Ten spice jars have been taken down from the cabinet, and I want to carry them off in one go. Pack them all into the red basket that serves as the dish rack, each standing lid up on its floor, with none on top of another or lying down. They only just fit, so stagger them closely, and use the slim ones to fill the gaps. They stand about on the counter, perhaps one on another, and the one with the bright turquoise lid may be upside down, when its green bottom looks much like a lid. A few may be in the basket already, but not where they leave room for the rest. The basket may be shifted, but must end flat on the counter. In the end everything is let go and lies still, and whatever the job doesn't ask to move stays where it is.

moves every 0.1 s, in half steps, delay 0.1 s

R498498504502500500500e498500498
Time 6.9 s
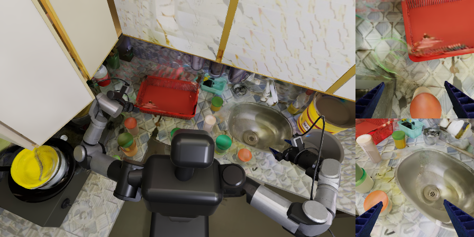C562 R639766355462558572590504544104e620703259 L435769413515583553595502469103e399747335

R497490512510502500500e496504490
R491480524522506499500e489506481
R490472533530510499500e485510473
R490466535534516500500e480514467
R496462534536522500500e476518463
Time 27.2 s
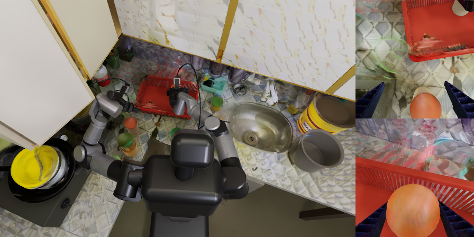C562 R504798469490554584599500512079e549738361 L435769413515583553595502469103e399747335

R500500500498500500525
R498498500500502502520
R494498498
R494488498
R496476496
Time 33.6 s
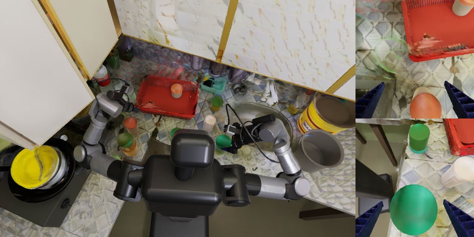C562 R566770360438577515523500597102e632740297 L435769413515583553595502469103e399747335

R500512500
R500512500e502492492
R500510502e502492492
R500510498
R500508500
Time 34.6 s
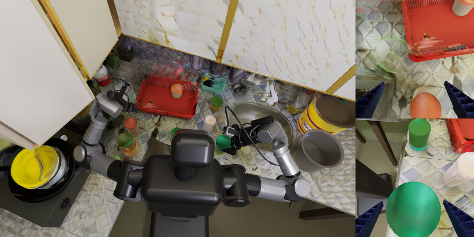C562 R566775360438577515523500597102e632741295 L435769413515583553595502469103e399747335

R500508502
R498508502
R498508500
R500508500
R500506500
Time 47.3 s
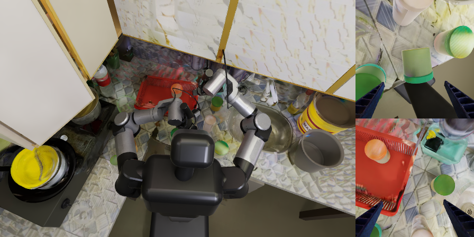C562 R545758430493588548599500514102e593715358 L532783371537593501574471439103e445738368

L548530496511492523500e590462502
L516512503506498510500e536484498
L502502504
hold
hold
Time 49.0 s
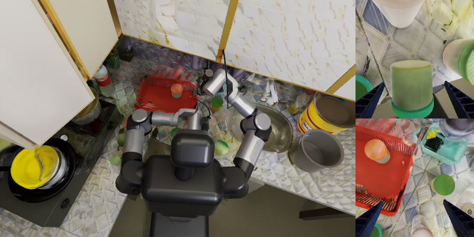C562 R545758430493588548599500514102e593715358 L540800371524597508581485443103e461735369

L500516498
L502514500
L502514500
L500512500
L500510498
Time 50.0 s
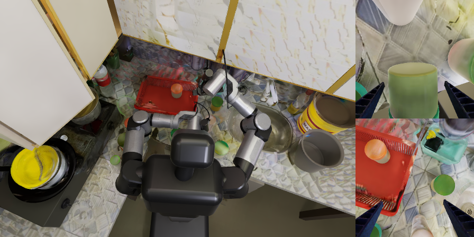C562 R545758430493588548599500514102e593715358 L540806370524597508581485443103e461739369

L500510500
L500510500
L500510500
L502508500
L502508498
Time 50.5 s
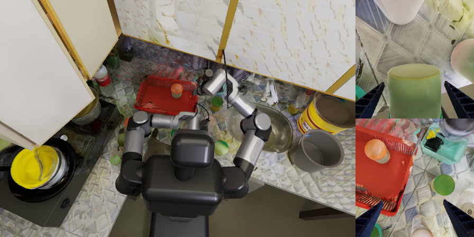C562 R545758430493588548599500514102e593715358 L540808371524597508581485443103e461740369

L502504498
hold
hold
hold
L500500500500498500460
L500500500500498500460
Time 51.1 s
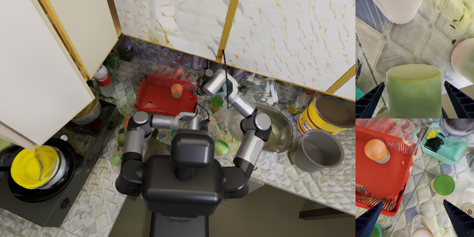C562 R545758430493588548599500514102e593715358 L540809370524597508581485444090e461740369

L500500500500500500460
L500500500500500500460
L500500500500500500460
L500500500500500500460
L500488500500498500490
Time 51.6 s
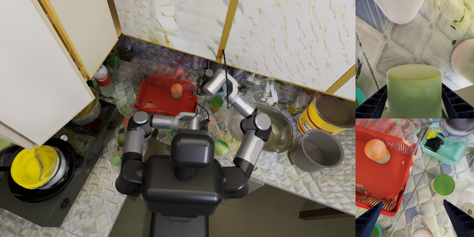C562 R545758430493588548599500514102e593715358 L540809370524597508581485444081e461740369

L500476500500496500490
L502468500500496500490
L500468500500494500490
L500468500500494498490
L500476500
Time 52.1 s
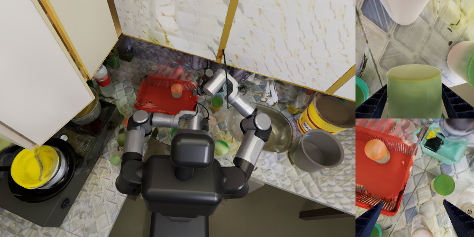C562 R545758430493588548599500514102e593715358 L540803370523597509584485448081e461737369

L498482500502482498490
L496480498504466496490
L500476500506466494490
L502474502506466494490
L502474502506466492490
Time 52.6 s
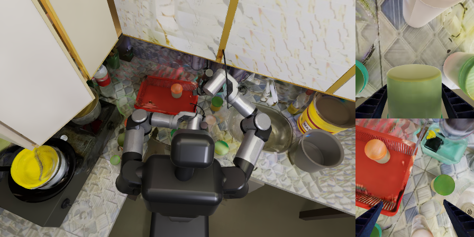C562 R545758430493588548599500514102e593715358 L539798370523596517594483469081e461735369

L502474500506468492490
L500474500504468492490
L502474500504468492490e502472504
L500476498504468492490e502468504
L494478498506468492490
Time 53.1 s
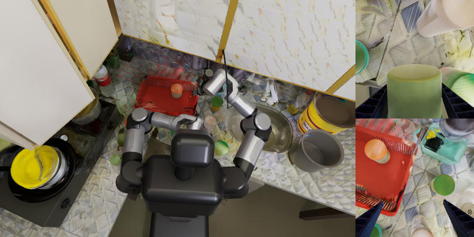C562 R545758430493588548599500514102e593715358 L540792371522593528597476504081e462731370

L488482497506468490490
L488484493504468490490
L492488496502480494490e498468502
L500494498502494498490e498460502
L498496502
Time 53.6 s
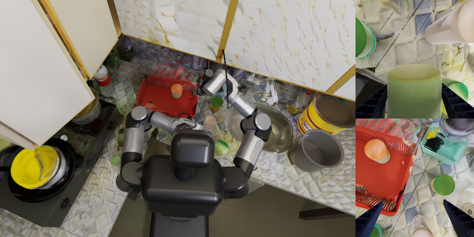C562 R545758430493588548599500514102e593715358 L537789370521591535592470524081e462727370

hold
hold
hold
L489496517498490498490e488498501
L463486558494464492490e460492502
L427472606491432486490e428484502
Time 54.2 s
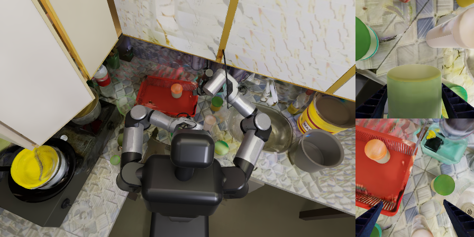C562 R545758430493588548599500514102e593715358 L534787375518591536588468536081e456724370

L391458640491406480490e406478495
L355450649489390477490e389476485
L329444643491386472490e383474474
L322440621495390470490e388472463
L332444592497402472490e404474459
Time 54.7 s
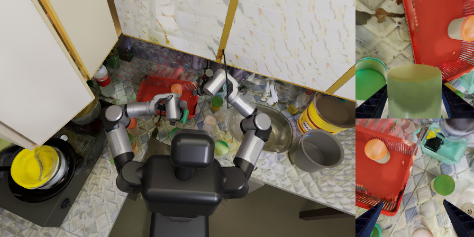C562 R545758430493588548599500514102e593715358 L500776407503592538521462590081e434719367

L363454563499424478490e430480463
L416472534499454488490e459488476
L469488512500484496490e486496491
L496496500
hold
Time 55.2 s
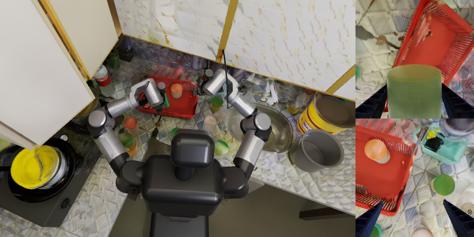C562 R545758430493588548599500514102e593715358 L476768418497593537472463589081e420715360

hold
hold
R492502498500502504500e498504502
R472506497499506512500e492514504
R444510497497510522500e483526511
R422512494494516532500e477538513
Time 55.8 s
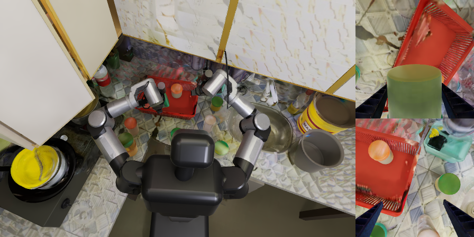C562 R539759429488587547599508510102e591719359 L476768418497593537472463589081e420715360

R407514489490522541500e473550513
R397512485486526549500e469560512
R393508483483530553500e466566508
R399504483477534557500e464570504
R407498483473536557500e466572498
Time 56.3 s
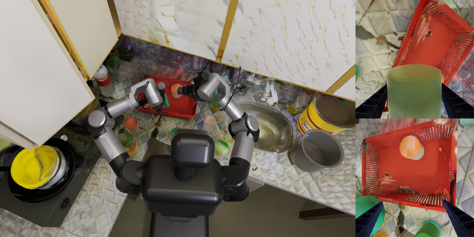C562 R512762425461582541584550479102e582733361 L476768418497593537472463589081e420715360

R423494486469538556500e466568494
R435490489469536554500e467564490
R452492494468532548500e471556487
R466492498472528539500e475546487
R478494501477522529500e481532489
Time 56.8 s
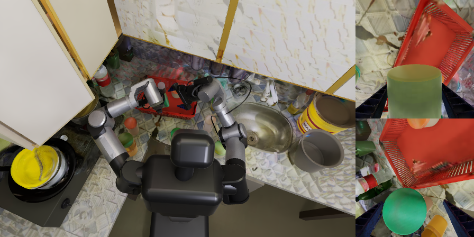C562 R497761422440572536547568443102e575748360 L476768418497593537472463589081e420715360

R488496501487512517500e490518494
R496496502496504506500e496506498
hold
hold
hold
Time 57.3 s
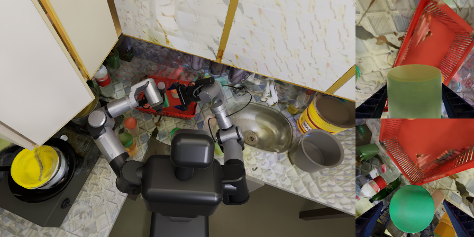C562 R495760422435568535535567434102e572752359 L476768418497593537472463589081e420715360

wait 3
R494502500
R486504499
R484506497
R486504499
R488504499e506492504
R488504497e510490504
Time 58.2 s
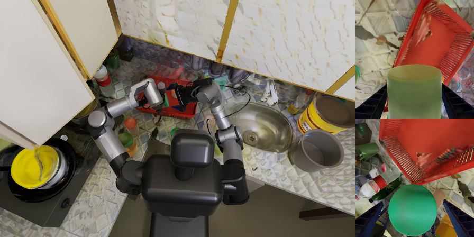C562 R492761422435568535535567434102e571752359 L476768418497593537472463589081e420715360

R492504498
R490500496
R490500498
R492502498
R492502498
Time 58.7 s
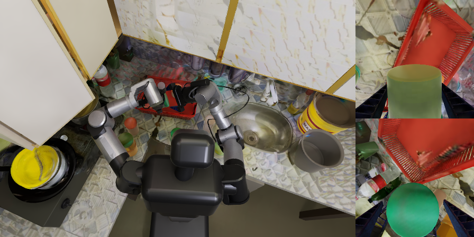C562 R490762422435568535535567434102e572751359 L476768418497593537472463589081e420715360

R492502498
R492502496e508490504
R492502498e510490504
R494502500
R492502498
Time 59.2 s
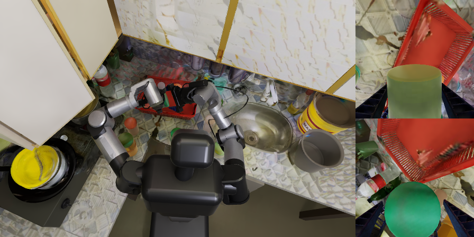C562 R488763422435568535535567434102e572750359 L476768418497593537472463589081e420715360

R492502496
R492502496
R494500498
hold
hold
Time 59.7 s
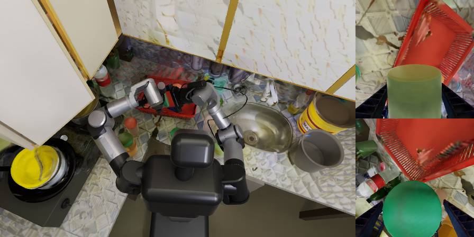C562 R486763421435568535535567434102e572750359 L476768418497593537472463589081e420715360

hold
hold
R500500500500500500460
R500500500500500500460
R500500500500500500460
R500500500500500500460
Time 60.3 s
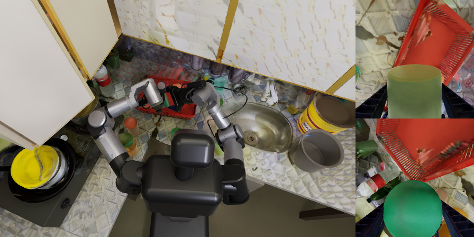C562 R486763421435568535535567434087e572750359 L476768418497593537472463589081e420715360

R500500500500500500460
R500500500500500500460
hold
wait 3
L500500500500500500523
L500500500500500500523
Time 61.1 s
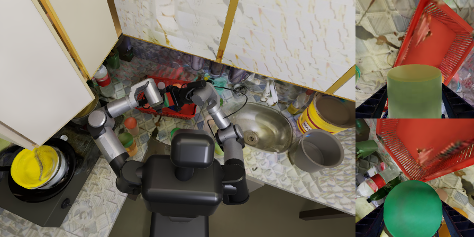C562 R486763421435568535535567434087e572750359 L476768418497593537472463589084e420715360

L500500500500500500518
hold
L492494494
L482488491e483478485
L479486487e479474481
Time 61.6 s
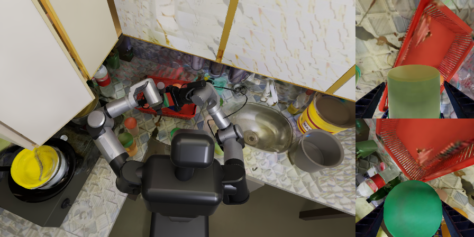C562 R486763421435568535535567434087e572750359 L474767418497593537472463589102e419714359

L477486487
L479488487
L481486489
L481488487
L483490489
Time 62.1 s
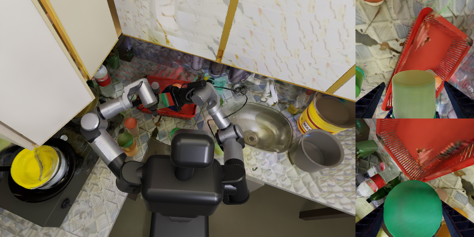C562 R486763421435568535535567434087e572750359 L468763414497593538472463589102e413709354

L486492491
L486492491
L486492491e487482483
L488492491e489482485
L488492493
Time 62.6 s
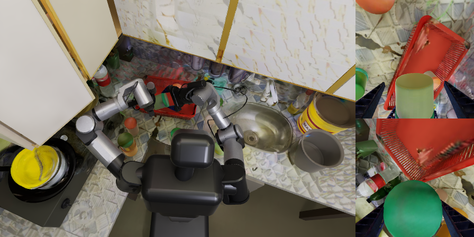C562 R486763421435568535535567434087e572750359 L464760412497593538472463589102e410707351

L490496492
L492494494
L494496494
L494496494
L494496494
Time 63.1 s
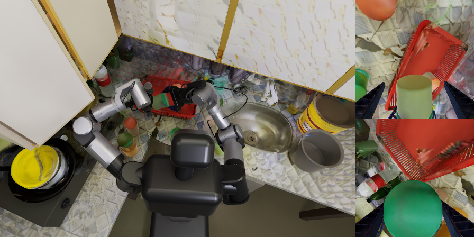C562 R486763421435568535535567434087e572750359 L462759411497593538472463589102e408706349

L494496496
L494496496
L494496494
L494496494e496488490
L494498496e496486490
